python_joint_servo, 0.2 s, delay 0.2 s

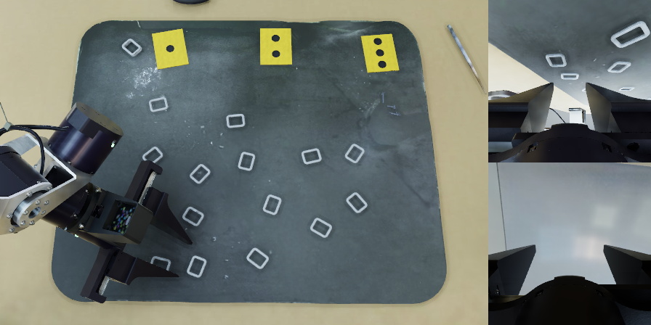R joints 22 2 0 3 32 -8, 233 -359 174, 98 -19 2, 19 97 -12, 88. L joints -41 87 35 -18 43 62, 123 81 32, -26 -67 -69, 93 -36 0, 40. Camera -7 -5 706, 35 0 -94, -1 -100 -1
right.servo_j([0.379, 0.028, 0.006, 0.047, 0.564, -0.138])
right.gripper.move(0.088)
left.servo_j([-0.707, 1.521, 0.607, -0.315, 0.745, 1.080])
left.gripper.move(0.040)

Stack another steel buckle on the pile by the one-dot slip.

left.servo_j([-0.772, 1.591, 0.580, -0.161, 0.712, 1.000])
left.gripper.move(0.039)
